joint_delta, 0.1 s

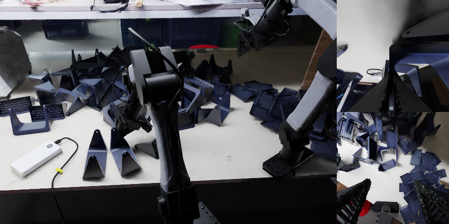R joints -13 78 99 -84 -7 -12, 280 -270 316, 46 2 -89, 2 -100 -1, 94. L joints -14 119 87 -61 -30 81, 386 221 63, 8 50 -86, -99 12 -2, 9. Camera -252 432 616, 69 -46 -57, -55 -83 0

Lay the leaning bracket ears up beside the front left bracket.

L502510495506506509491
